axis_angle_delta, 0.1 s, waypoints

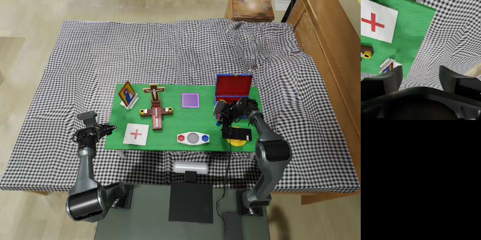R 381 -174 396, 17 31 -94, -93 37 -4, 16. L 264 397 459, 49 18 -85, -34 94 0, 61. Camera -138 21 1347, 47 1 -88, 5 -100 2

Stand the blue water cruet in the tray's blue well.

right position: -3.7 4.3 -1.5; rotation: 0.02 0.16 0.99 16.5; gripper: 0.9
left position: 0.0 0.0 0.0; rotation: -0.34 0.17 -0.92 0.5; gripper: 6.2
